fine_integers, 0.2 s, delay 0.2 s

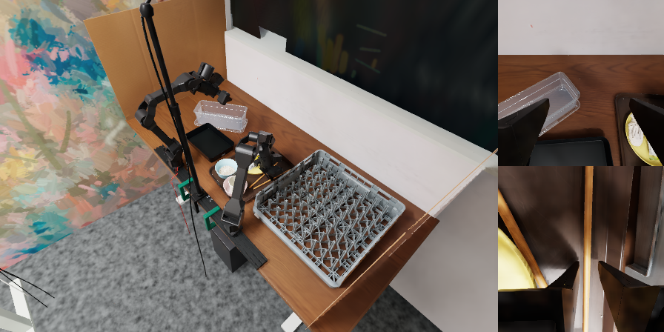R 328 -146 21, 0 -37 -93, -12 -92 37, 21. L 347 240 320, 78 -2 -63, -2 -100 1, 86. Camera -325 -743 1100, 43 51 -75, 76 -65 0
32788,-14575,2081,27582,-1619,314,2082,34719,23986,31968,28149,-178,13451,8600

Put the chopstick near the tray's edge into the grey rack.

32879,-14479,1808,27649,-1644,438,0,34719,23986,31968,28139,-187,13466,8600
